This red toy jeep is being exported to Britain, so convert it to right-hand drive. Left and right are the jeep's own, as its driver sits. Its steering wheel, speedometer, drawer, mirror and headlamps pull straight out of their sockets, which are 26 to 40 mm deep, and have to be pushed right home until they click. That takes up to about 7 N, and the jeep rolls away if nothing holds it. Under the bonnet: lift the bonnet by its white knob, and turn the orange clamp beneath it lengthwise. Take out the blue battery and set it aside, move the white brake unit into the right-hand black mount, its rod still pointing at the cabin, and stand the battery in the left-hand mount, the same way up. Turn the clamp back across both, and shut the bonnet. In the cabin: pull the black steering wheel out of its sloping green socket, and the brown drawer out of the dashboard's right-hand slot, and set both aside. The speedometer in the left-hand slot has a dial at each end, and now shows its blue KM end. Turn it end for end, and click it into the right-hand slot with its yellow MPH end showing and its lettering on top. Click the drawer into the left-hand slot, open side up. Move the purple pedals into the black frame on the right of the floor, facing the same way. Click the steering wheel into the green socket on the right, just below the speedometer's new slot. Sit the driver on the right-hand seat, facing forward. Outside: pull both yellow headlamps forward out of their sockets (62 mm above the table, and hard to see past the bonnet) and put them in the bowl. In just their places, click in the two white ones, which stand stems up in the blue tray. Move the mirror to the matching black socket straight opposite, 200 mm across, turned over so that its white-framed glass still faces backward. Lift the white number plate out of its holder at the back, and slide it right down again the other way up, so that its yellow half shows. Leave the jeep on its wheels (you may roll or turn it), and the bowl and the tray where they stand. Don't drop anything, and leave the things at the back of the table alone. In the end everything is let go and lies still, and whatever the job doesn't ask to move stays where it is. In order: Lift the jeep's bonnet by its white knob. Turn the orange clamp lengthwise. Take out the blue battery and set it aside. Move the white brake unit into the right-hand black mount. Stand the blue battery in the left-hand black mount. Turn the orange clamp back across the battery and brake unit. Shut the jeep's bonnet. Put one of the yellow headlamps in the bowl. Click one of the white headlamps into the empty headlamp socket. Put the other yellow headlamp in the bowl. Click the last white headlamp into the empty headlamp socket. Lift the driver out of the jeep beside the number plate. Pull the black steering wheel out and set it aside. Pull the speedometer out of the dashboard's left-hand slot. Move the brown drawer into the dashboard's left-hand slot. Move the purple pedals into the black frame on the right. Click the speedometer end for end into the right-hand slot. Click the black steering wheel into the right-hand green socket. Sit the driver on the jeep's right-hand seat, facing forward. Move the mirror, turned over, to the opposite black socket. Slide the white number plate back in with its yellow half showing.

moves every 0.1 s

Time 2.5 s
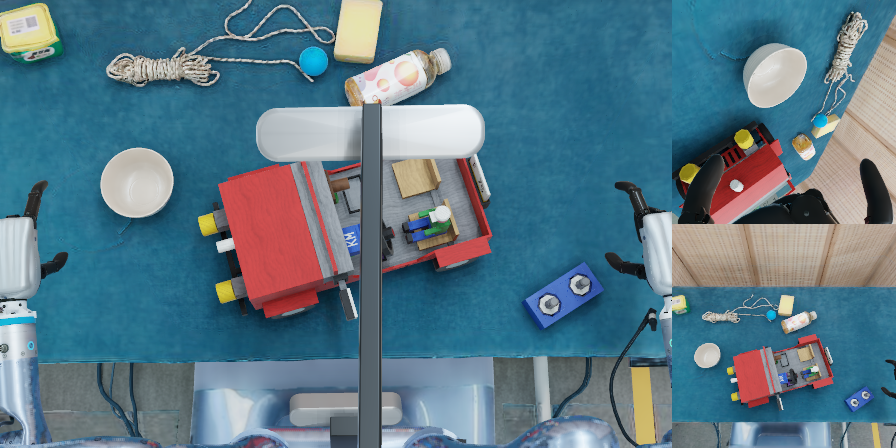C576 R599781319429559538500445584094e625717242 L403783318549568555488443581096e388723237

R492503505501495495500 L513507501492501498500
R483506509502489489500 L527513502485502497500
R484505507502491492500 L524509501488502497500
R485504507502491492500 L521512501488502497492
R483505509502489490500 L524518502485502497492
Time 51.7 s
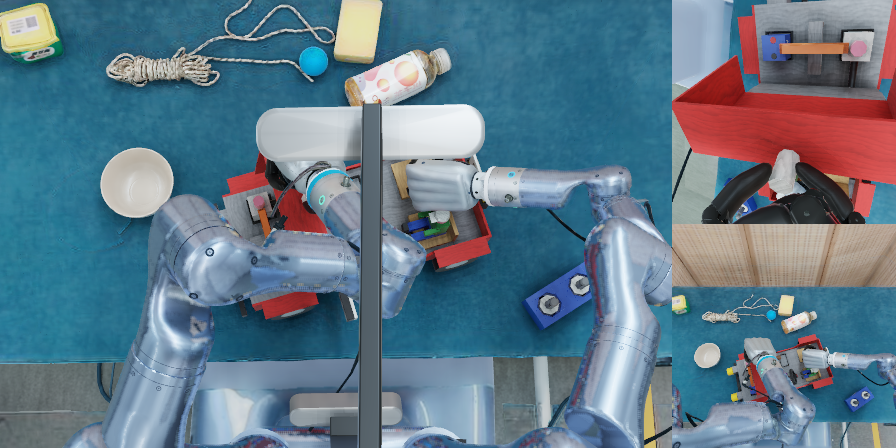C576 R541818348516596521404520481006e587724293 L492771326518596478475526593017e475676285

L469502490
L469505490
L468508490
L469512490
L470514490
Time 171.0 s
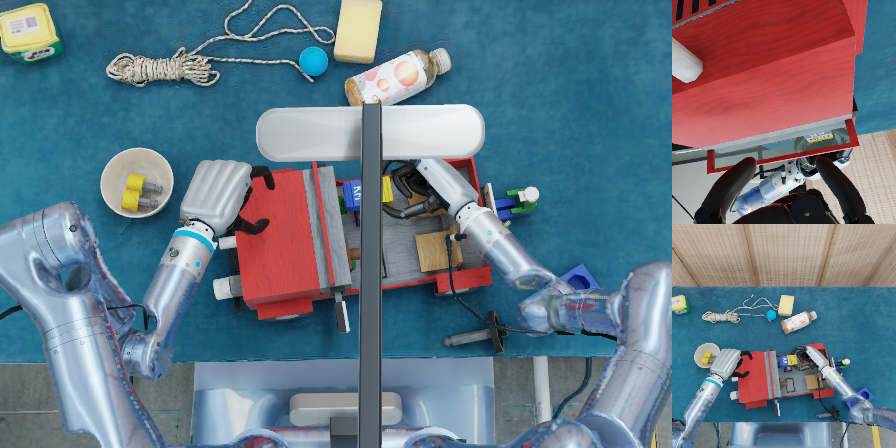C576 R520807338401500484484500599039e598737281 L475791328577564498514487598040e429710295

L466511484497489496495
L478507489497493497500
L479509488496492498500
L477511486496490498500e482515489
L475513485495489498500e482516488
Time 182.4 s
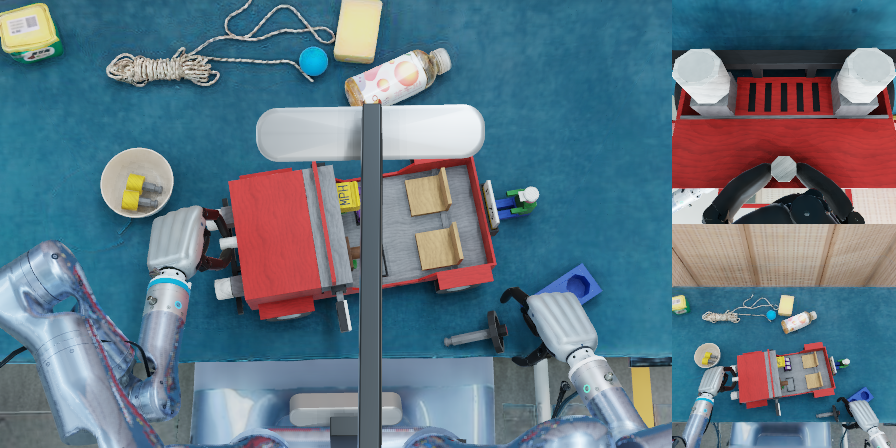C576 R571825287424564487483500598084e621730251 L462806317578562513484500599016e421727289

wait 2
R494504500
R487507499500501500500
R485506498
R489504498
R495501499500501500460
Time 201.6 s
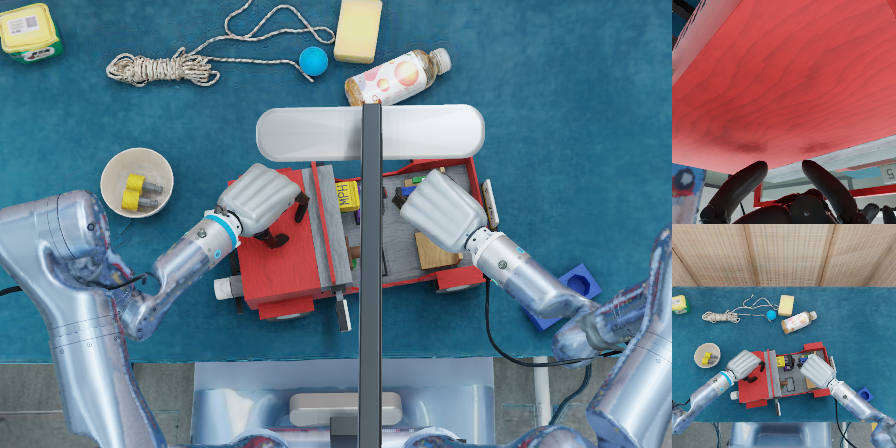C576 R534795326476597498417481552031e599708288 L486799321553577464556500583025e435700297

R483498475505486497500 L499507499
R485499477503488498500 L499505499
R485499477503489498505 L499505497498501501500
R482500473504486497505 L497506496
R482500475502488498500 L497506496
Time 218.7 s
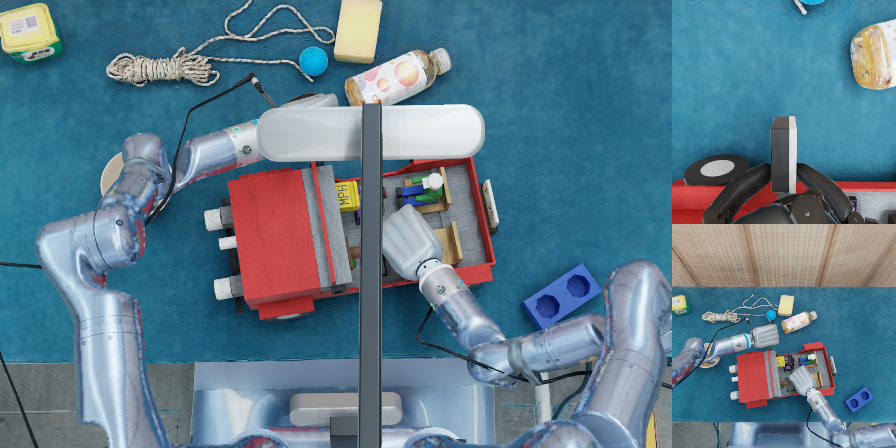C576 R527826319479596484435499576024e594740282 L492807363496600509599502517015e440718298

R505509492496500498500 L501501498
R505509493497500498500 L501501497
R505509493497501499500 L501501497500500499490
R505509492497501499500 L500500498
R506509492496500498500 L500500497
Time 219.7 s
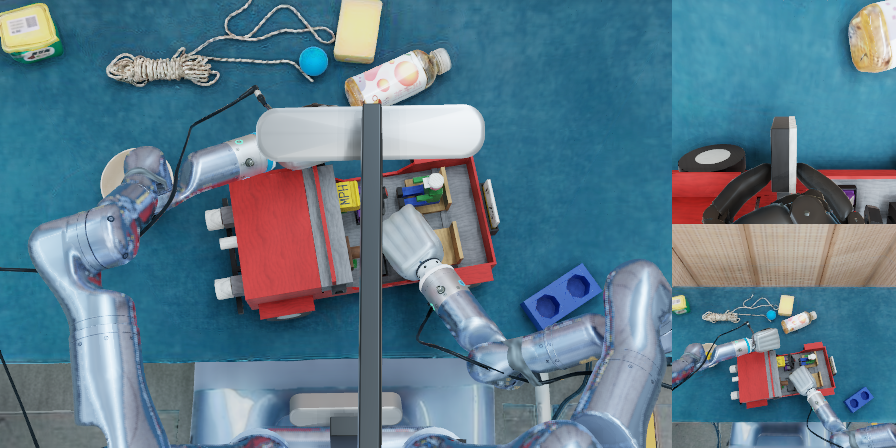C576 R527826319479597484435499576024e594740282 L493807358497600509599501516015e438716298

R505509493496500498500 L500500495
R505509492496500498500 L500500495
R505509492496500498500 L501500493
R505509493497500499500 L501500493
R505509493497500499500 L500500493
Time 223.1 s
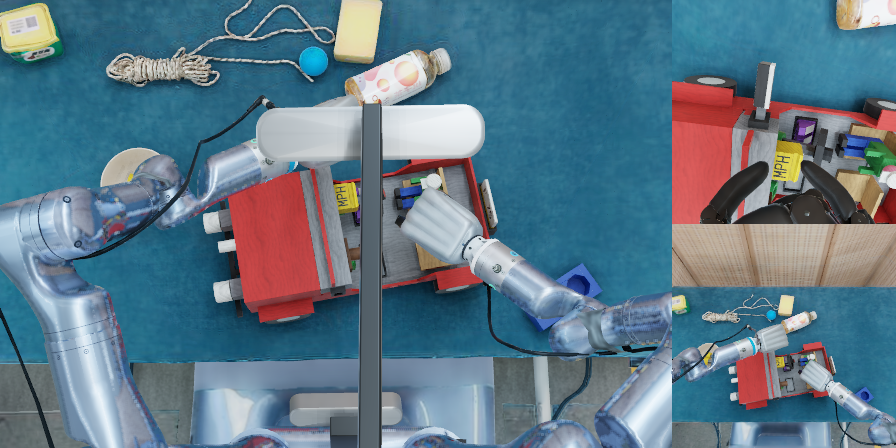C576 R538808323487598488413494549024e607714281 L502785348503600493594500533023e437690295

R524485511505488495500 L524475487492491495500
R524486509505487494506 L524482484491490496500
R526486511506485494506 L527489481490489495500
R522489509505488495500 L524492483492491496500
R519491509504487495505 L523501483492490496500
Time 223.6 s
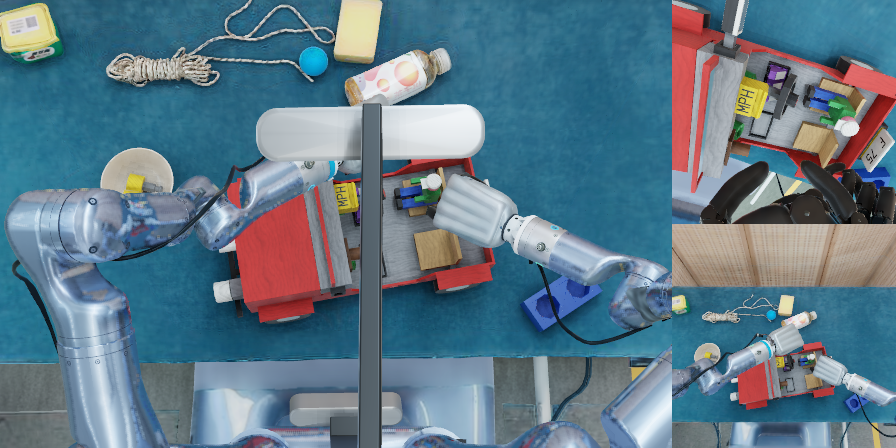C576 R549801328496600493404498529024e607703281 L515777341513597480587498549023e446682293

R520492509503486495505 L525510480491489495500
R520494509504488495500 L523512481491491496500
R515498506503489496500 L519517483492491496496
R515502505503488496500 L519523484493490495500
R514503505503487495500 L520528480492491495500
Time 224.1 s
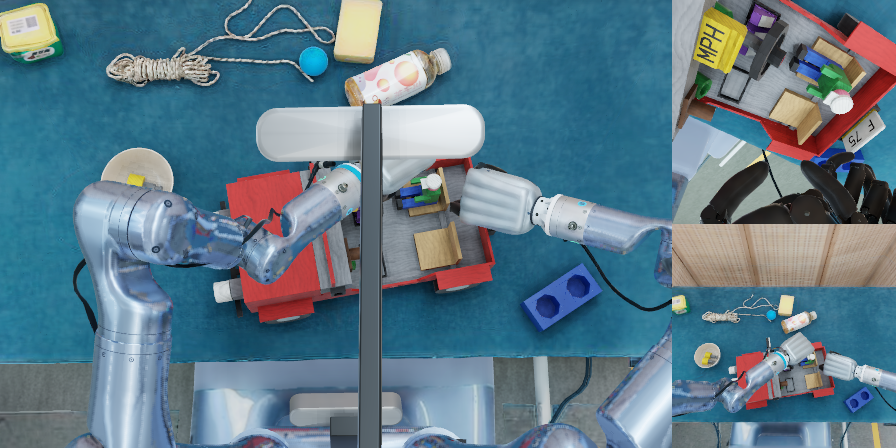C576 R558800332504600498400504508025e603702284 L526785333526592471577499564023e460687295

R511509503502488495500 L518530483493492495500
R508513502501488496500 L517530486494491495500
R507517500500488496500 L515533486494491495500
R504511500500492498500 L511523489495494496500e506527504
R501505499500497499500 L508524491495495496500e501529504
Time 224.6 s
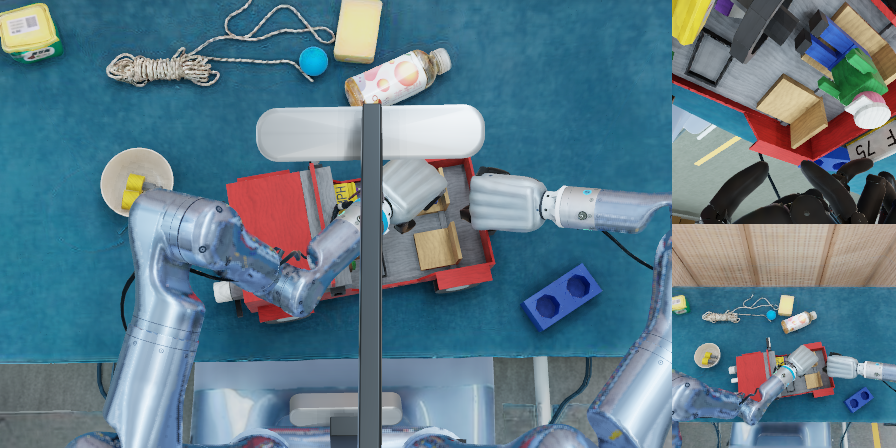C576 R561805333510600501401510491025e600709287 L533799327537586466568499573023e468701297

L509529493495493494500
L510536488494492494500
R502500501 L507525491496495496500
R502499501 L505522493497496497500
L505522495497495496500
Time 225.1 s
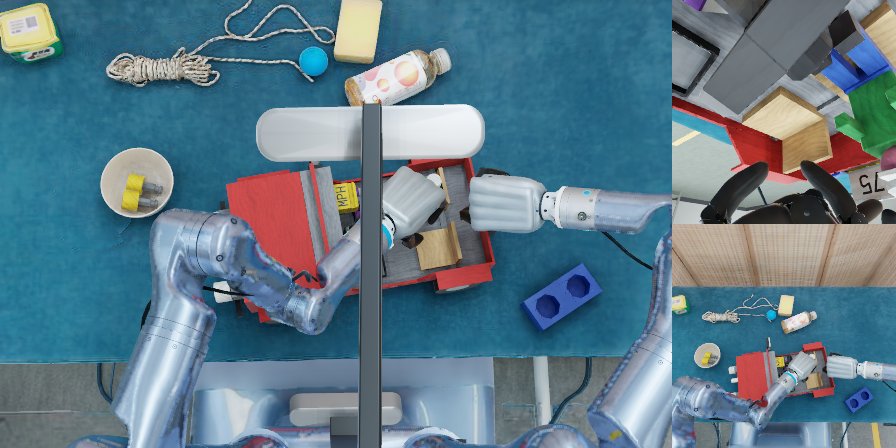C576 R561806333510599501401510491025e600710287 L537812324548581465560499580023e469716296

L505524492496496497500
L504519494497497497500
L504515496498497497500
L502509497
L501507499
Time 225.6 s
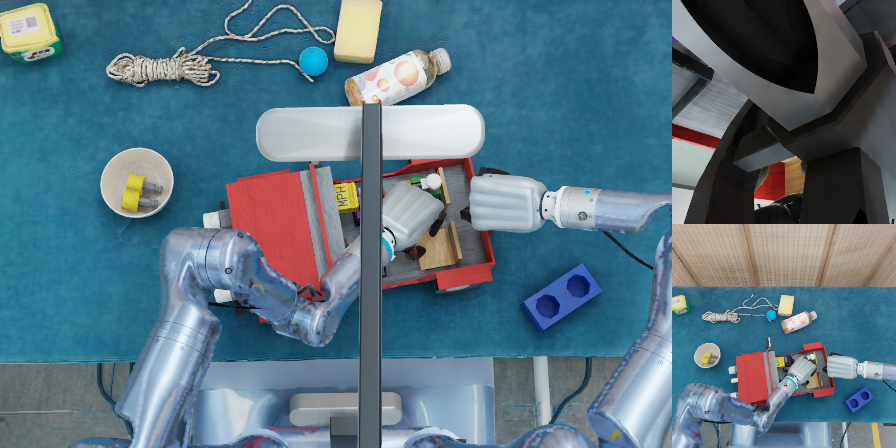C576 R561805333510599501401510491025e600709287 L538819322553577465556499583023e470725294

L501507500
L500509499
L499509498
L499506500
L499506498499500501500
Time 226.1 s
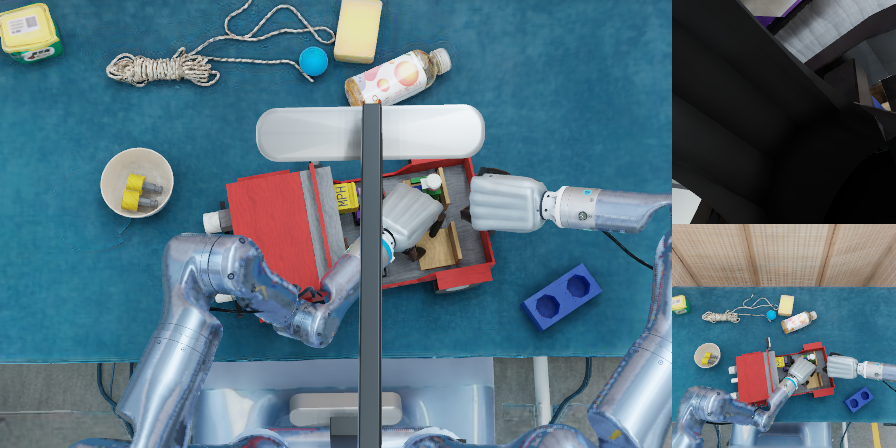C576 R561805333510599501401510491025e600709287 L538822322553577465556499583023e470727294

L499507497
L498506497
L498503498
L498502498
L498503498
L499503499
L499502499
L498502499
L498502498
L498502498
R500509499 L498502499
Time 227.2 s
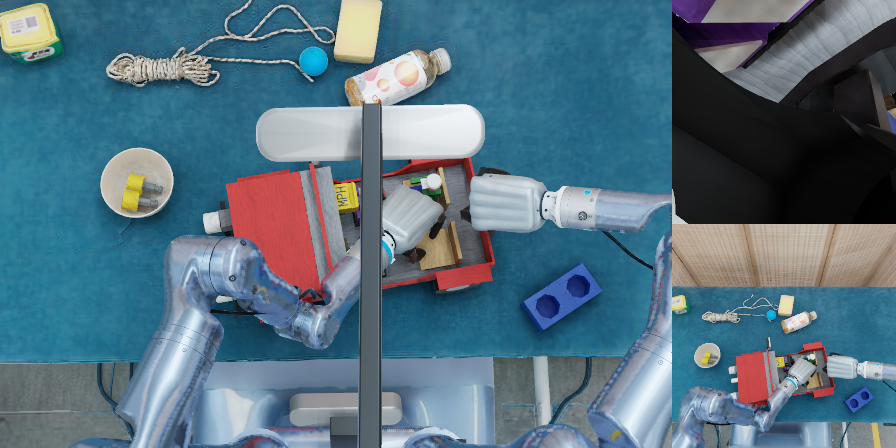C576 R562806333511599501401511491025e600710287 L538823321553577465556499583023e471728293

R500518499 L499502499
R499519498 L499502499
R498514499 L499502499
R499506500500500501472 L499502499
R499502499500500501472 L499502499
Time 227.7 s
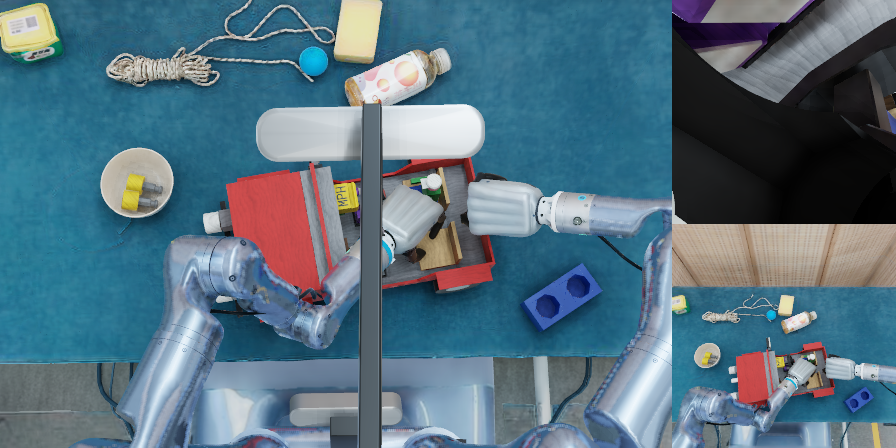C576 R562812333511599502401511491008e599716287 L538823321553577465556499583023e471728293

R499501499500500501492 L499502499
L499502499
L499502499
L498502499
R499492500 L498502499
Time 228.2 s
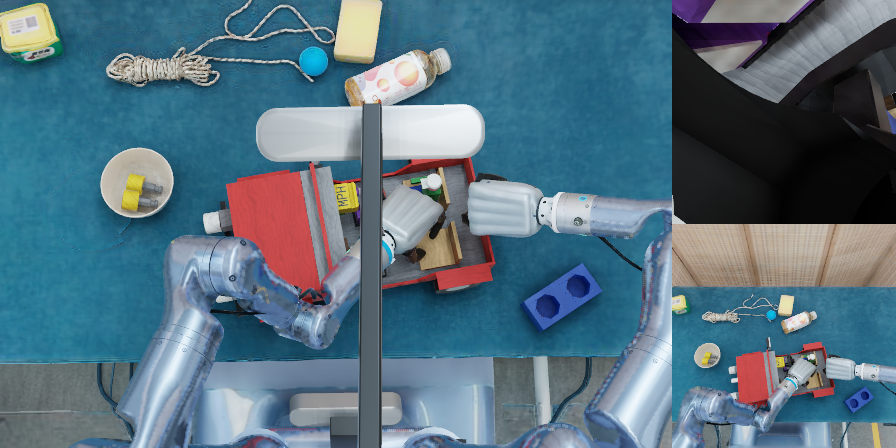C576 R562812333510599502401510491005e600715287 L538823321553577465556499583023e471728293

R499483500 L499502499
R500477500 L499502499
R500477501 L499502499
R501477501 L499502499
R501477502 L498502499
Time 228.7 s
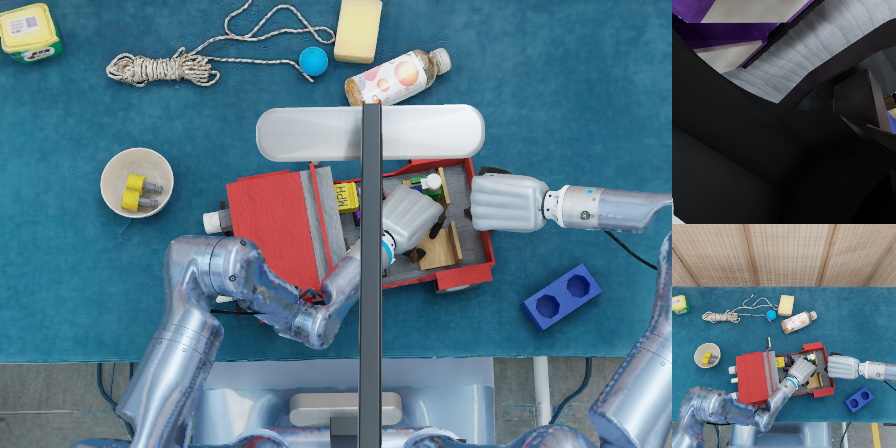C576 R561802333510600501401510491005e601706286 L538823321553577465556499583023e470727294

R494481497507499502499 L499487499499501500500
R486485491515497506499 L500472500499502499500
R491493492509499505499 L503475504
R493493494509500504499 L498474503500506494500
R488489494514498505499 L494468497497511490500
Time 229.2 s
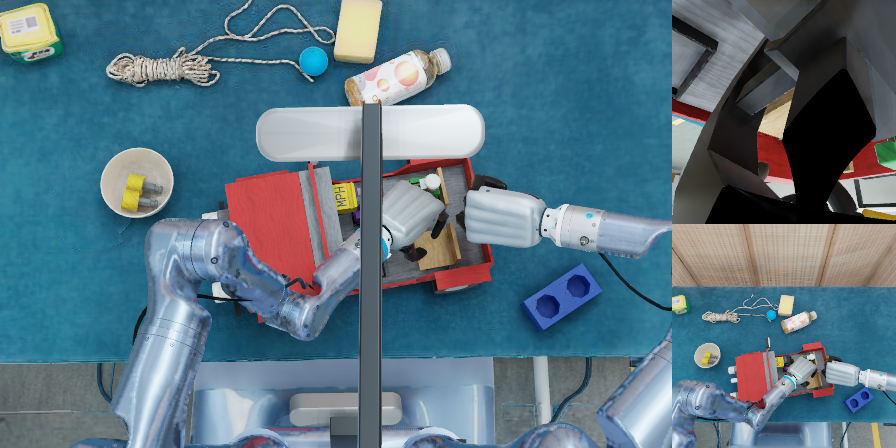C576 R556796329502598522401505488005e605704282 L537813320555573458562499579023e465720297

R490492491510498505499 L492473502498509493500
R490491493511499506499 L489475501496508492500
R485490490515498507499 L485471496492509489500
R488494491509498506499 L486478502496506493500
R488493491510498505499 L485479502494505493500
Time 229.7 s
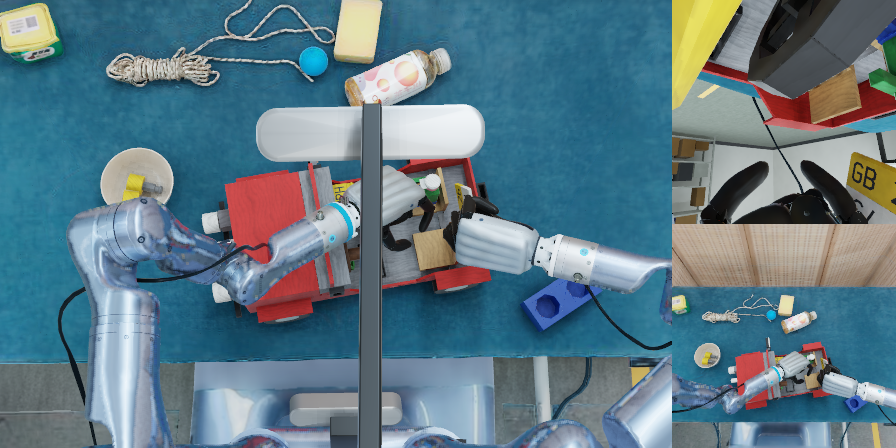C576 R550792325492590542401499484005e610710277 L531801318559558444571497571023e446713299

R484489490516497506499 L482474497489507489500
R480488485517497508499 L474473504490507489506e452497492
R481488486517497508499 L473475503490507490506e466496493
R481488485517497508499 L474476503489507491505
R481489486517497508499 L474477503490508491505
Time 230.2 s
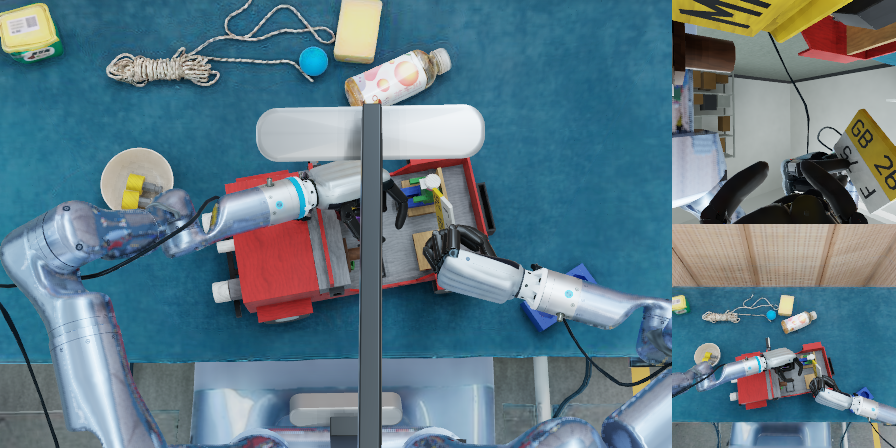C576 R541786318479571567403493477005e613721272 L520788318562528427576499565024e432711297

R481488486518497508499 L476478502489509491500
R481488486518497508499 L477477502488509491500
R480488485518497508499 L482476503488511492500
R480488485518496508499 L485475503488512493500
R480487485518496507499 L492485500495508496500
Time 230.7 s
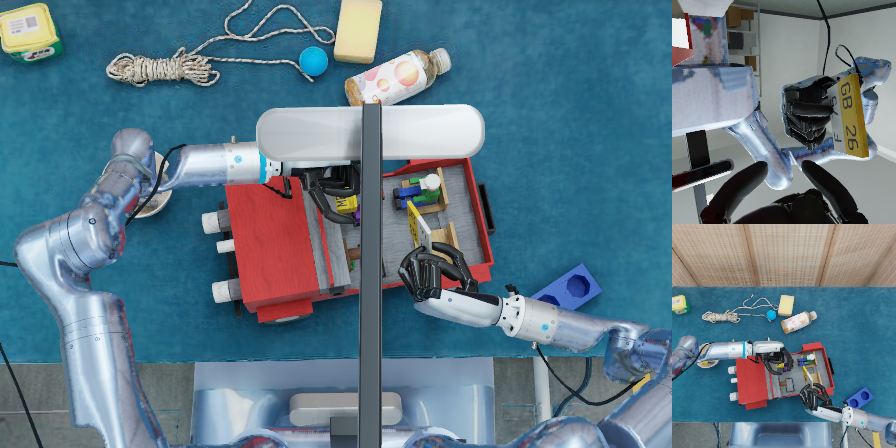C576 R532780311467542585406489468005e610736268 L510776321554501416584501554024e435715297

R481487485518497507499e488528492 L498496497500504499500
R482488486516497507499e487526493 L500500497
R485490488514497506499
R488491491511498505499
R493495495506499503499
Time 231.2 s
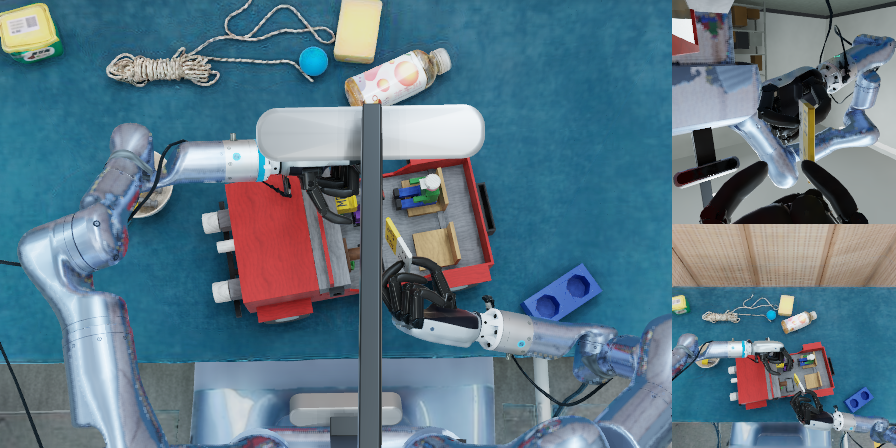C576 R524776305460517590408489462005e604747266 L510776320552500415585500552024e435716297

R494496496505499503499
R494495496507499502499
R493495495506498502499
R495495496505499502499
R495495496505499503499
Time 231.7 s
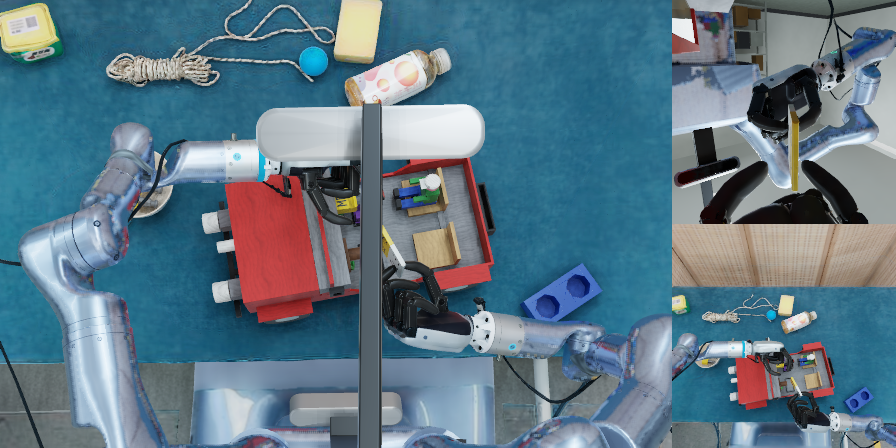C576 R522774303459506591409489459005e601750267 L510776320552500414586500552024e435716297

R495496496506499503499
R495496496505499502499
R497497498
R499498500
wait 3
L506500492500501500500
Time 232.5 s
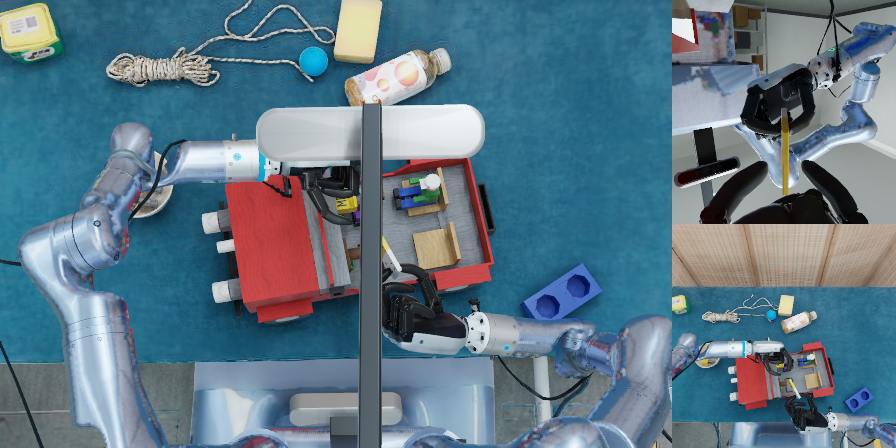C576 R520773302458501591410489458005e599752267 L510776319551501414586500551024e435716297

L511500483501502501500
L513498479
L513497482500501500500
L510498486
L508499489
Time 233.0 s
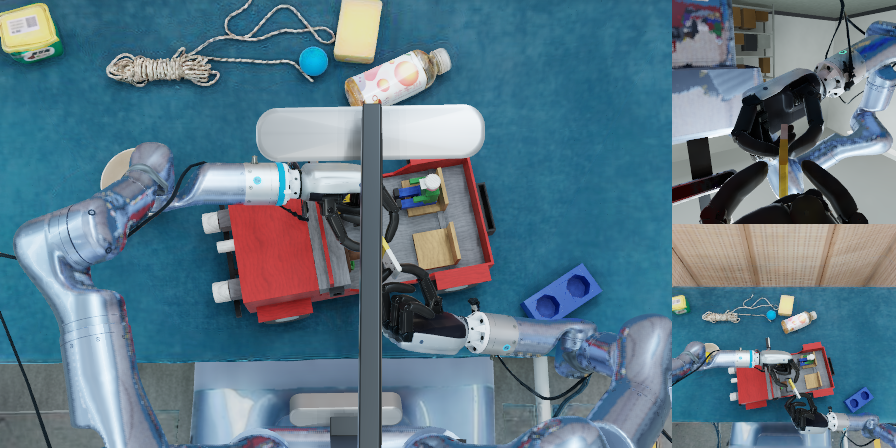C576 R520773302458501591410489458005e599752267 L516776311548502412588501548024e436711298

L504499495501499501473
L501498499500499500473
L500498502500499500492
L500499502
L500499502
L500499502
R500501499500500500523 L500499502
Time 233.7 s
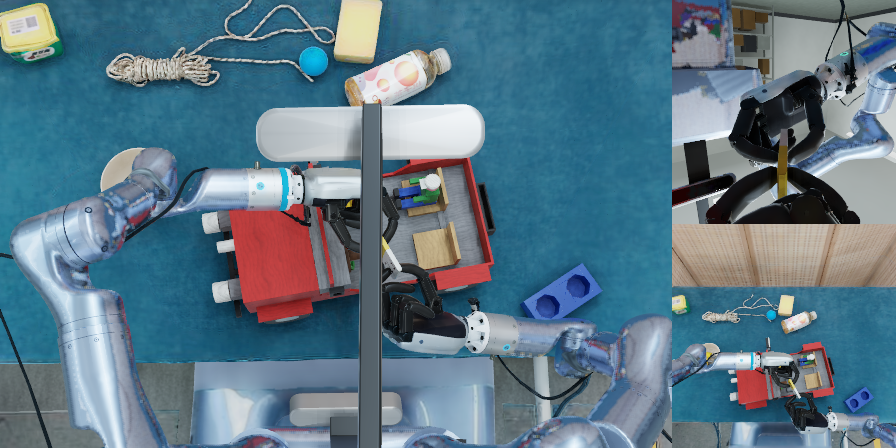C576 R520773302458501591410489458005e599752267 L517776309548502413587501548005e436710298

R500501499500500500523 L500499502
R500501500500500500514 L500499502
R500500500500500500505
hold
hold
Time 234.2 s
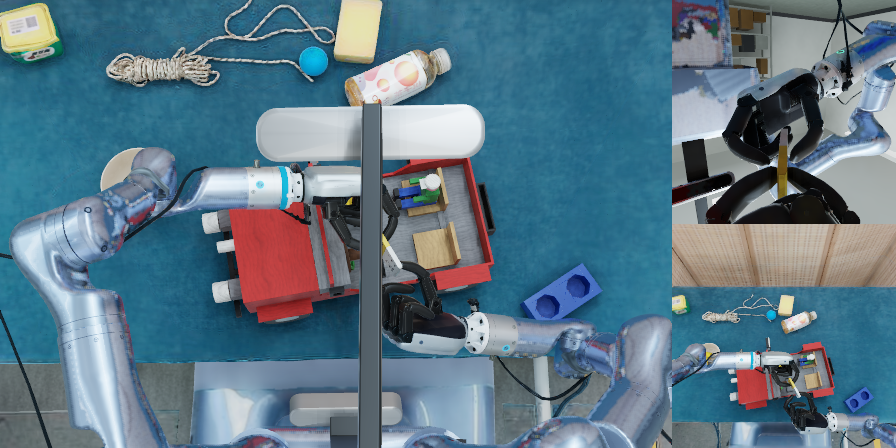C576 R520773302458501591410489458018e599752266 L517776310549502413587501549005e435710298

hold
R506500489 L497500504
R512500478 L495500509
R525500483494502501500 L503503507507500502500
R534499494488504502500 L513505501513500504500
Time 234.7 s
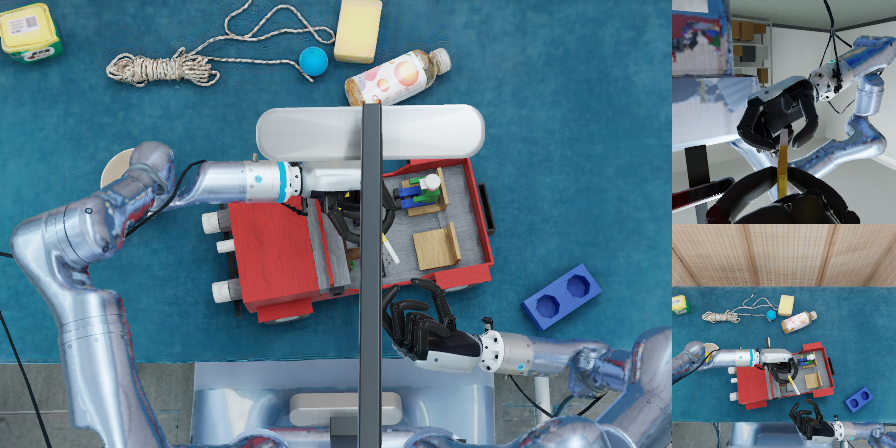C576 R527773296459505591409486460018e603750262 L517777312549510413587499549005e436709298

R531499500489504502500 L516500499511499503500
R531499502488505502500 L516500501511498503500
R534499503485506503500 L517503502514499504500
R528499503489505502500 L515501501510499503500
R528499505489505502500 L516502503511499504500
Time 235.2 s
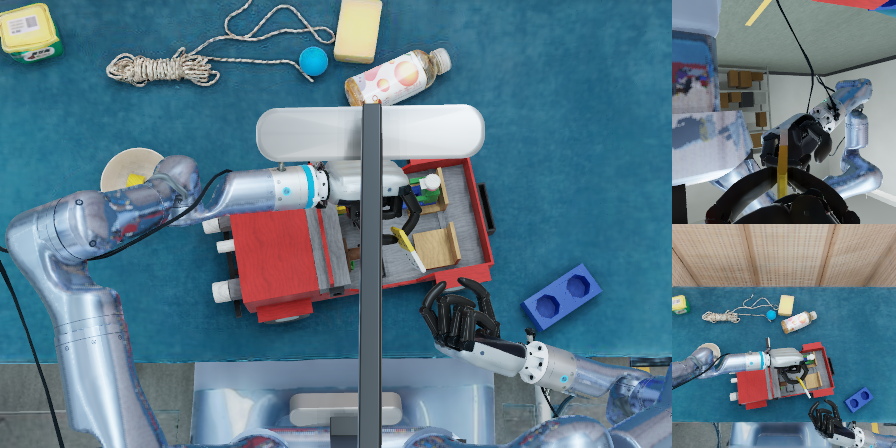C576 R542773297465525591408475471018e611745256 L525778313549532419587494549005e436703298

R533499507486505502500 L518505505514500506500
R527498506490505501500 L516501502509500504500
R526499507490505502500 L515504503510500505500
R531500508486506503500 L517507506514501506500
R526499507490505502500 L515503503509501504500
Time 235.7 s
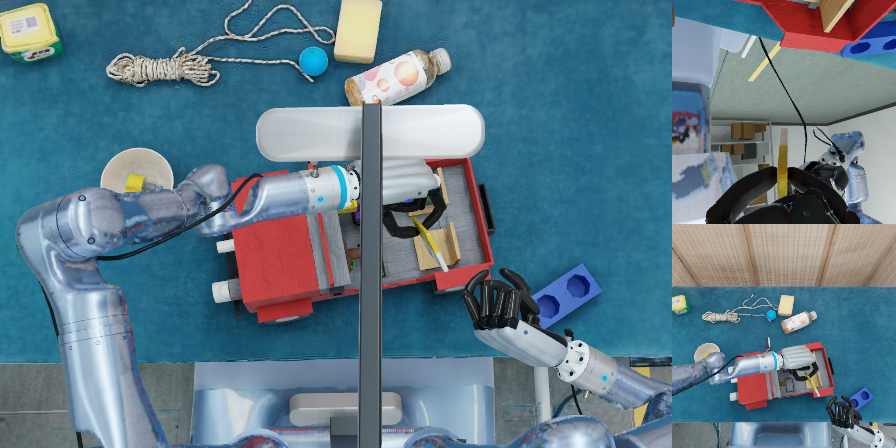C576 R556773301472543586407467486018e617737252 L533781316543555429588491547005e439701298

R525499508489505502500 L515505503509501505500
R531500510486506502500 L518509506513502507500
R526499509490506501500 L517505501508501504500
R525499509490505501500 L515507503508501505500
R530500510486506502500 L517511507512502507500
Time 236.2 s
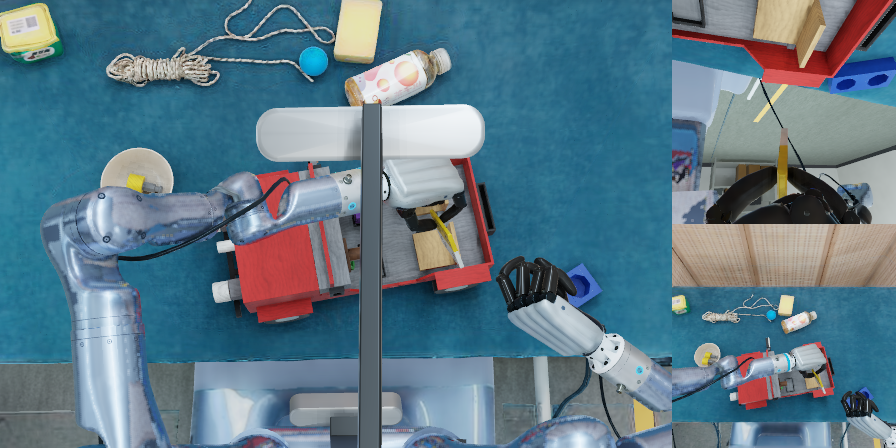C576 R568773305476560576408462502018e621729251 L539785320534573441590492542005e445701299

R526499509490505501500 L516506504509502505500
R525500509490505501500 L515508505508502505500
R530501511486506502500e506479495 L515513511513503507500
R526499510490505501500e505483495 L514510507509503505500
R526499510491505501500 L513510507509503505500
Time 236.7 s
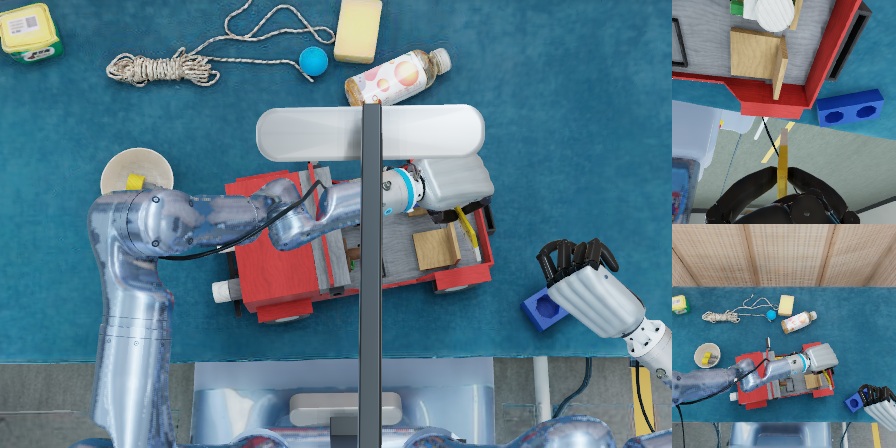C576 R581773310480575564410461517018e623720249 L547789325524586455593493537005e457701299

R531500511487506502500 L514513512513504507500
R528499510490506500500 L513510507510503505500
R527500509490505501500 L512511509510503505500
R529501510487505503500 L513513513512504506500
R528499511490505501500 L513511509510503505500
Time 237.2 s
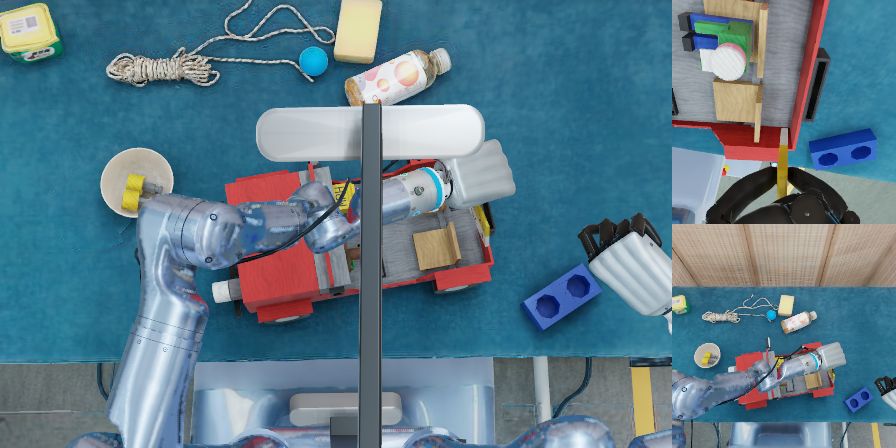C576 R595774315482586547414463534018e624712250 L553794331512595473595496530005e469703297

R514499505496502499500 L511512509511504505500
R504499501 L511512511512504505500
R500499500 L511512510510504504500
L507508504505502502500
L505507504505502502500
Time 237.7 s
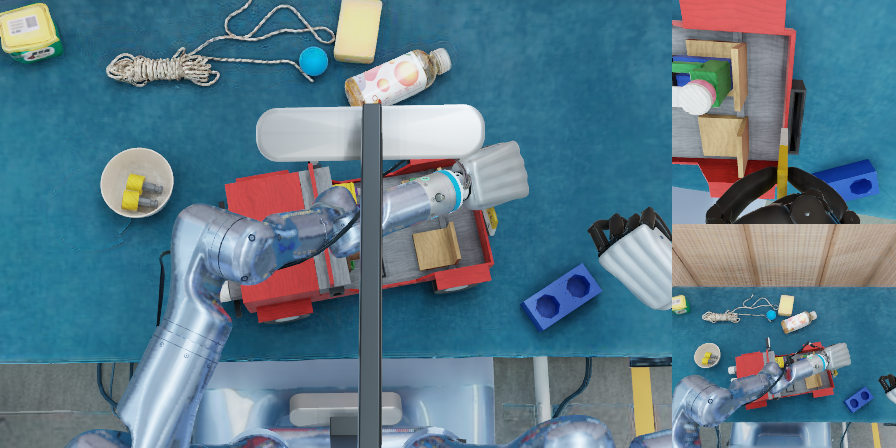C576 R597773316483587546414464536018e624710250 L558798336505599488597498524005e477708294

L505506505506503502500
L505506504506503502500
L504506503505502502500
L504506503504502502500
L504505504505502502500
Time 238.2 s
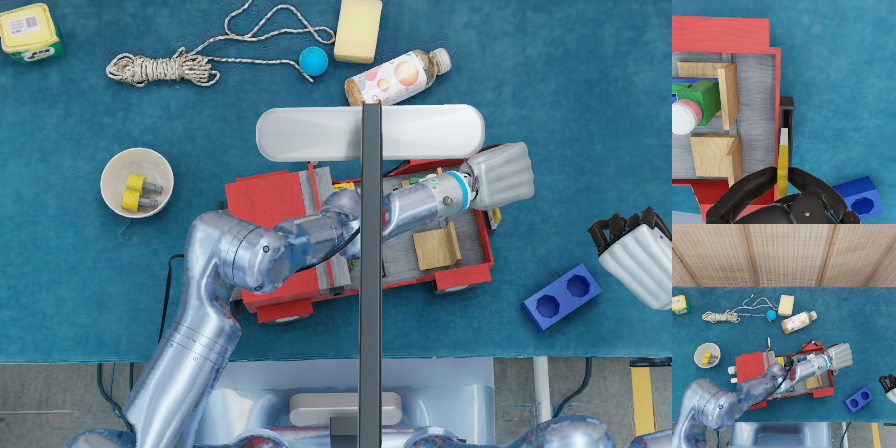C576 R597773316483587546414465536018e624710250 L560800339502600497598499521005e480711293

L504506504505502502500
L503504501503501501500
L501502500
hold
L500502499
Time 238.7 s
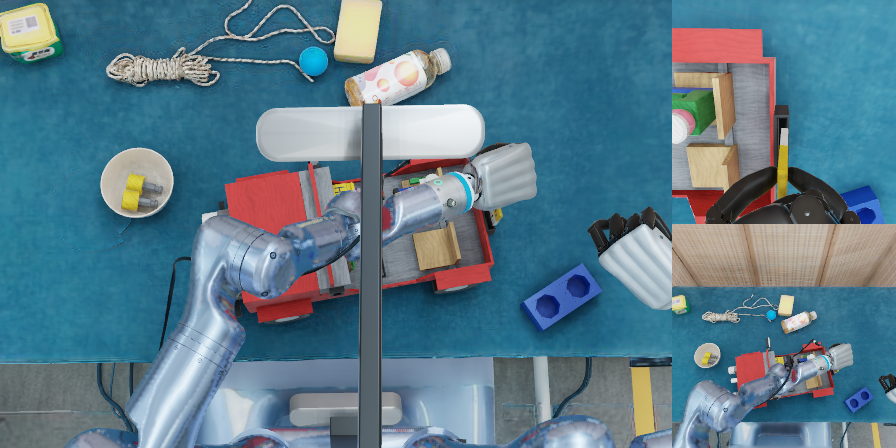C576 R597773316483587546414465536018e624710250 L561801340501600500598499520005e481713292

L500502499
L500502499
hold
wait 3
L499502500499501501500
L499505500
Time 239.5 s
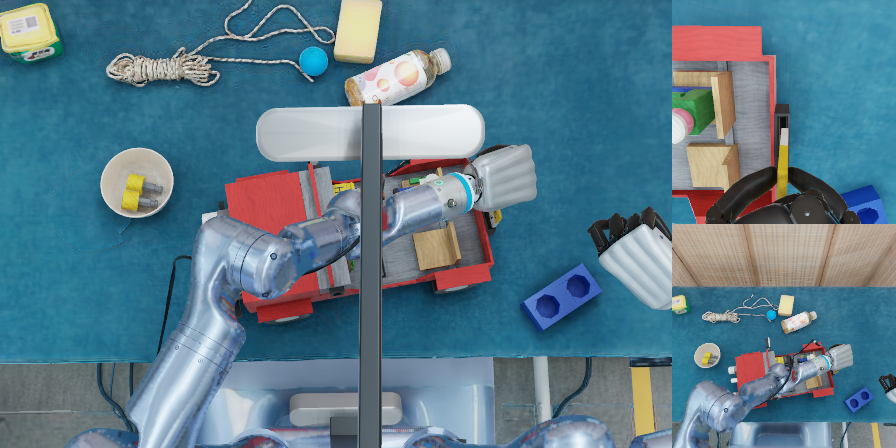C576 R597773316483587546414465536018e624710250 L561802340500600500598500519005e481713292

L498506501
L499506499499500501500
L499506500
L500506500
L500506499
